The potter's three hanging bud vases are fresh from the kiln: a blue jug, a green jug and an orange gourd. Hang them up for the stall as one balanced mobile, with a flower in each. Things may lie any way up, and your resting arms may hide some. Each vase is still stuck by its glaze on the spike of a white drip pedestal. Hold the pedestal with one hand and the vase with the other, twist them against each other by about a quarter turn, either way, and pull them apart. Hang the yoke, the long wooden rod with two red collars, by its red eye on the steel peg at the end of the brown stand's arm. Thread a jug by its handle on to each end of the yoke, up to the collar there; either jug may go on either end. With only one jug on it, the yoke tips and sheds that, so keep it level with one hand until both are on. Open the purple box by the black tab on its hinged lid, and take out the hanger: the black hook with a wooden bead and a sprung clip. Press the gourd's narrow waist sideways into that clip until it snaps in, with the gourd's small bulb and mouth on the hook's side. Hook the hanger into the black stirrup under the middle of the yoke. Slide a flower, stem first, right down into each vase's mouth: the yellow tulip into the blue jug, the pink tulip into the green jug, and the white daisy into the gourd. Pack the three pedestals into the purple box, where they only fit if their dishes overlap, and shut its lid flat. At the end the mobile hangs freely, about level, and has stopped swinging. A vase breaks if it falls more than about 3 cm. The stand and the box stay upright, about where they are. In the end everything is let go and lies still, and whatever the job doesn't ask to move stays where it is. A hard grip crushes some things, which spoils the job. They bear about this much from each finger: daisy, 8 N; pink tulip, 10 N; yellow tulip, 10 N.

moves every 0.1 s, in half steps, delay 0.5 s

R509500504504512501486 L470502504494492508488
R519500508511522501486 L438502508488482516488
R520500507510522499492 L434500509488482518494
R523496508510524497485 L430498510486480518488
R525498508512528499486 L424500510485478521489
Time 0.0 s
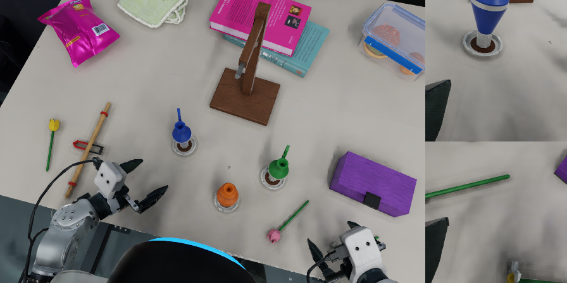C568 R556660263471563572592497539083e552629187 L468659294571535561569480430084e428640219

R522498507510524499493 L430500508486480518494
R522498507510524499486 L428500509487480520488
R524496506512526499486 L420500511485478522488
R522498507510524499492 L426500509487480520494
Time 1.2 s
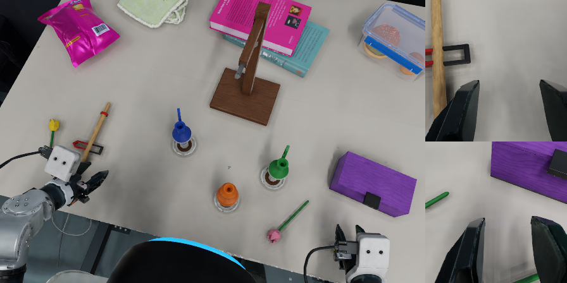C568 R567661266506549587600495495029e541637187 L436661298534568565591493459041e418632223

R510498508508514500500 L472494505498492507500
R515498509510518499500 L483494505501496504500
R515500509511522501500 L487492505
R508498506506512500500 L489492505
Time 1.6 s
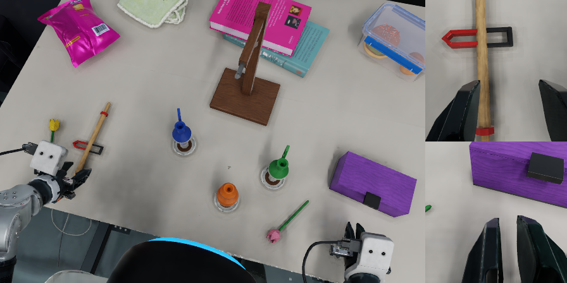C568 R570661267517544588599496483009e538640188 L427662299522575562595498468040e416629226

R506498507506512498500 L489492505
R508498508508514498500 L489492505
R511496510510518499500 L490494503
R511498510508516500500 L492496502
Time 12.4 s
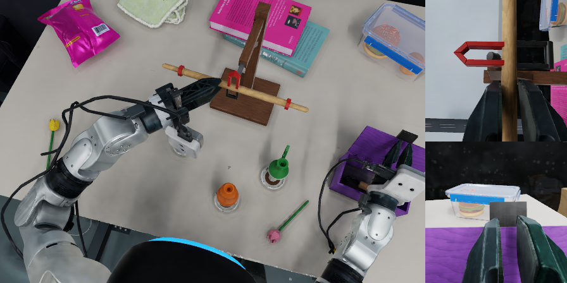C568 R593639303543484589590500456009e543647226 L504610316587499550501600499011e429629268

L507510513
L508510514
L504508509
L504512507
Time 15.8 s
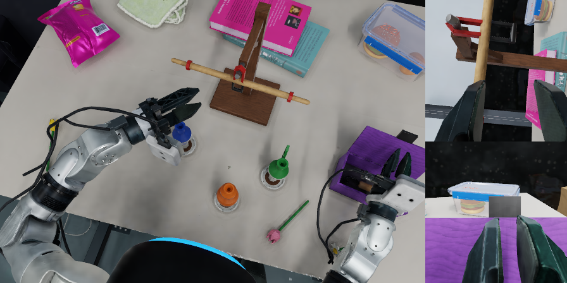C568 R591639298542485589590500457009e542649221 L493620315585502552507599486035e423631258

L480536464462498481500
L488538462460496482510
L491538459460496482510
L499540457460498482506
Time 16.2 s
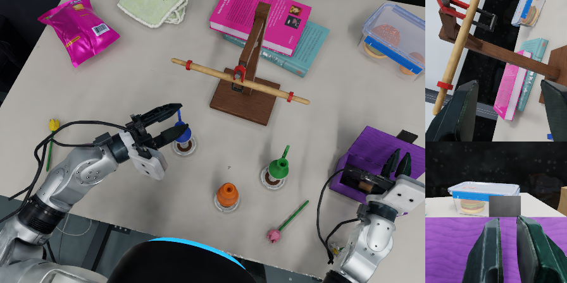C568 R591639298542485589590500457009e542649221 L487626309584505554518591464045e419632249

L503540456460498482500
L512544451458498482512
L517546448456498483512
L524546448456498483507
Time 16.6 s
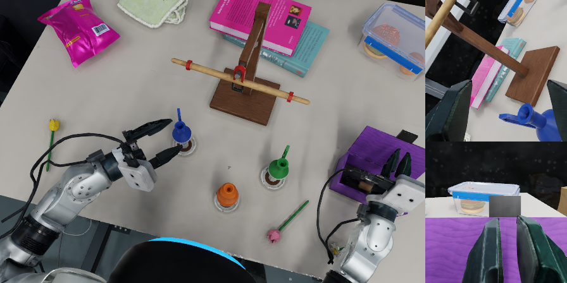C568 R591639298542485589590500457009e542649221 L483633303583508555529578444054e417632240

L527546445456498483500
L532548442456498481500
L538548440456498481500
L541546442458500482500
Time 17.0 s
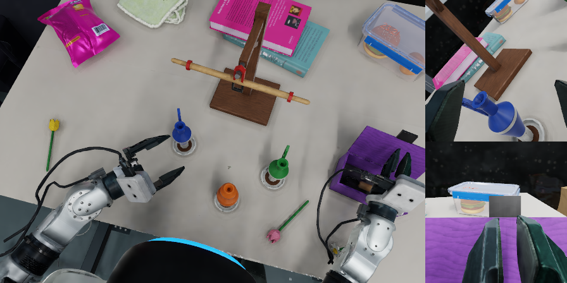C568 R591639298542485589590500457009e542649221 L483639296583512555538559429066e417633233

L537540445463500485500
L532534450470500487500
L523522463480502493500
L520518468484502494500
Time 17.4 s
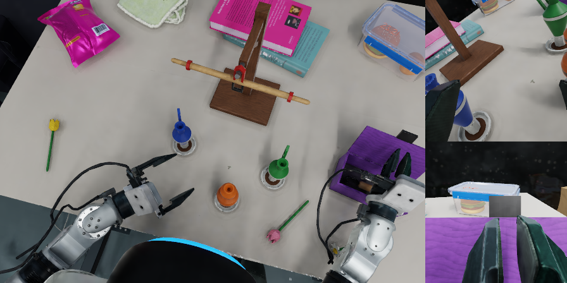C568 R591639298542485589590500457009e541649221 L487647289583516554546536419070e419634228

L520518468484502494500
L520516468483502492500
L519518470484502494500
L515518471484502496500
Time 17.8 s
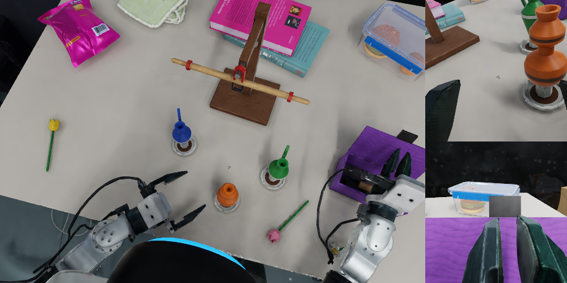C568 R591639298542485589590500457009e541649221 L492652283583519552550517415070e422637224

L515516471484502496500
L515516471484502496500
L518514473486502495500
L514510476489504497500
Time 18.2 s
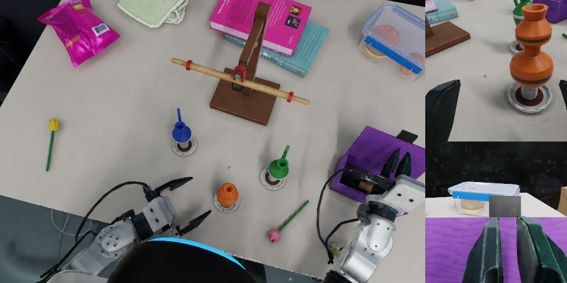C568 R591639298542485589590500457009e541649221 L494654280584519552551510414070e424638222

L509508479491504498500
L507506480493504498500
L508504481495504497500
L508504481495504497500
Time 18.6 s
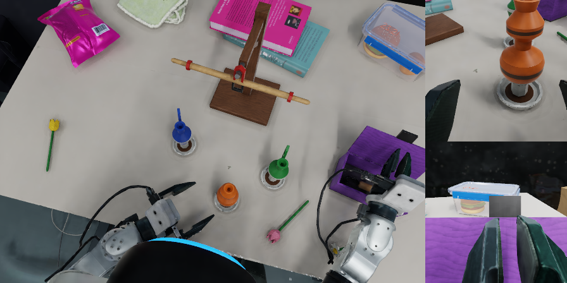C568 R591639298542485589590500457009e541649221 L496656279584520551551504414070e424638221

L508504481495504497500
L507502486
L504500493
L503500495
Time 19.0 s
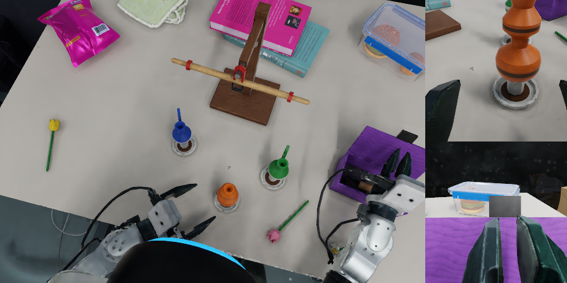C568 R591639298542485589590500457009e541649221 L496657278583521551552502414070e425639221

hold
hold
hold
hold
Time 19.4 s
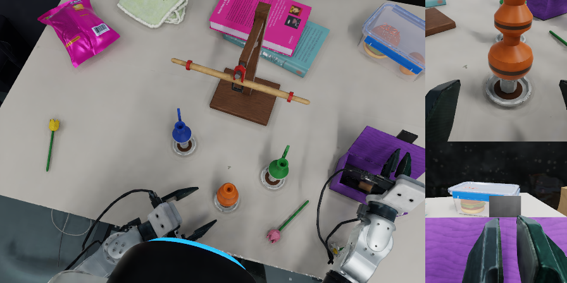C568 R591639298542485589590500457009e541649221 L497657276584521549550500414070e425638221

L520502511
L536506519501498502500
L534510518
L526518512495498505500
L524516512
L524514514
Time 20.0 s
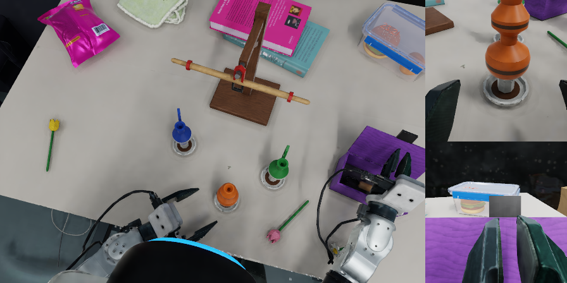C568 R591639298542485589590500457009e541649221 L497657276585521549550499413070e425639221

L515512510
L512510507
L512510507
L513508509
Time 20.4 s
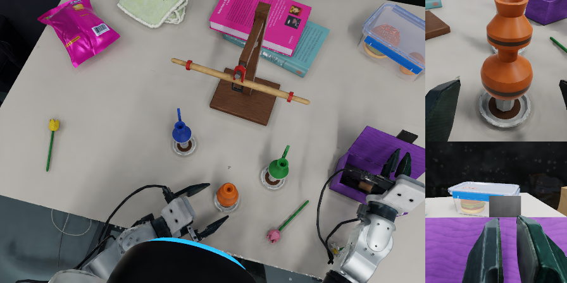C568 R591639298542485589590500457009e541649221 L503657279584521549551499414070e429643224

L513508511
L513506509
L510506508
L505506505
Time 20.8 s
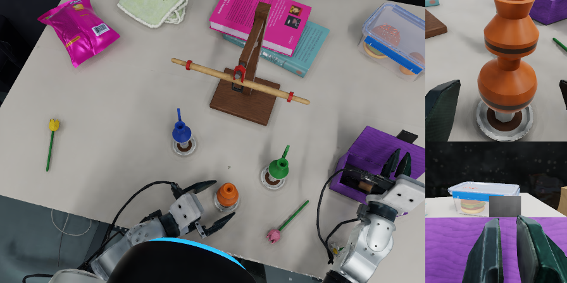C568 R591639298542485589590500457009e541649221 L507659281584522549551499414070e432646226

L503506503501500502462
L503504503501500502462
L503500503502500501476
L502500501502500501487
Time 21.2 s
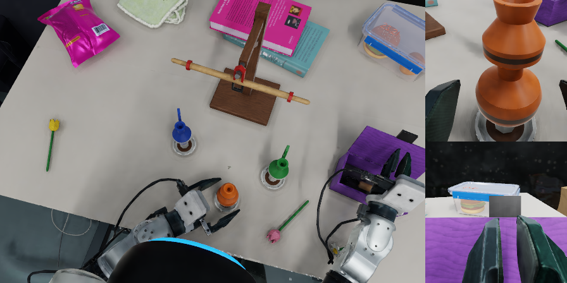C568 R591639298542485589590500457009e541649221 L509659282584522549551499414070e434647228

L501500502502500499487
L501500502500500500487
hold
hold
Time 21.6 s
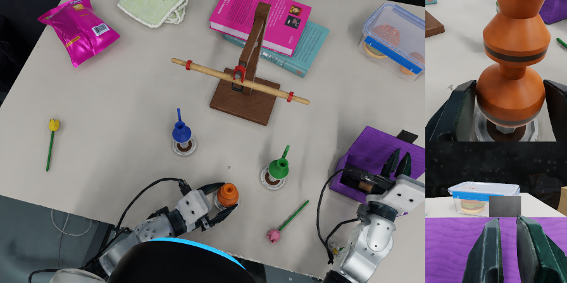C568 R591639298542485589590500457009e541649221 L509660282584523549551499414046e434647228

hold
hold
R474486495500490494511 L497478503502500499490
R447470489501482487511 L495456505503500497490
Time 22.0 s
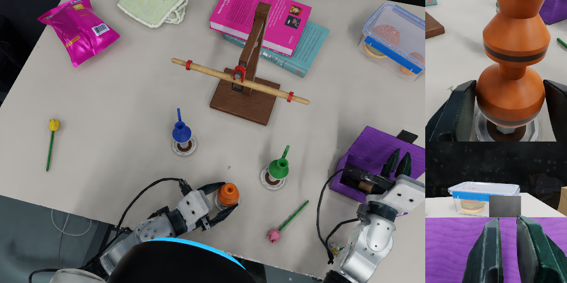C568 R591639298542485589590500457009e541649221 L509660283584522549551500414046e434647229

R435460488502476483507 L494440508505500495490
R429456488504474482513 L482434511512502491490
R426458486502474483512 L469434514516502490490
R432458487502476483506 L465438515517502487490
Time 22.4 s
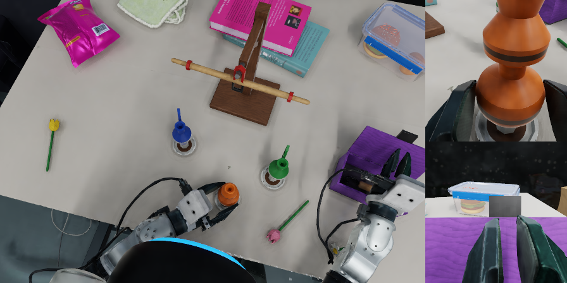C568 R590639298542485590591499458012e541649220 L509660283584523549551500414046e434647229

R430460487502474483512 L465432517525502483490
R426466484501472481512 L461430518528504482490
R432472485502476483506 L463436518528504482490
R429474483502476483512 L475438515528504482490
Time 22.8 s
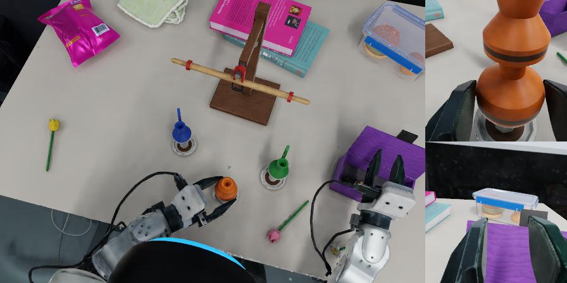C568 R580634295528482594595491470028e540649214 L507652284584520550551502414046e433647229

R427476482503474481512 L487434514530504482490
R436482484501476481507 L494442510527502485490
R431488483501476481512 L512440505528502482490
R427492480501474479511 L529438499532502481490
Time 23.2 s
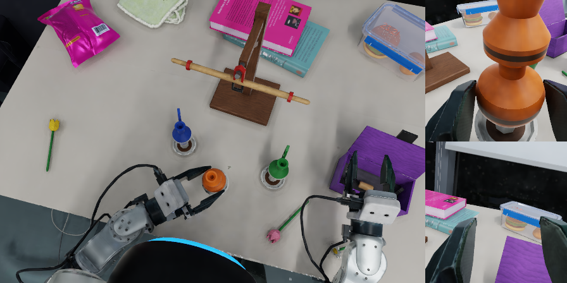C568 R567627293510479597597481486042e540648208 L501642286587507550549509413046e429644229

R435494482501478481506 L532446498529504486490
R438498483502478483515 L542452493526504487490
R438504483502478483515 L551452491526502487490
R433506482501476481508 L559450489527502485490
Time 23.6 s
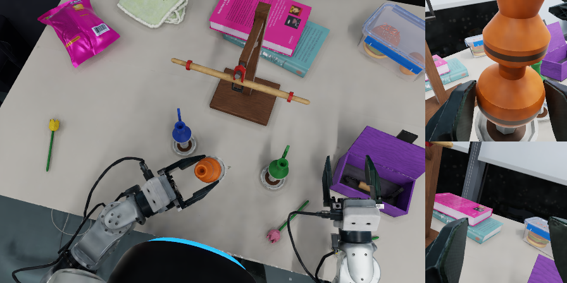C568 R555624290493478597596472500057e540647204 L499632288588491547548518414046e429644230

R429510481501474481500 L539470490518502491490
R428514480499474482500 L517488495508502498490
R435516482500476484500 L501498498
R460512488499486488500 L500496500
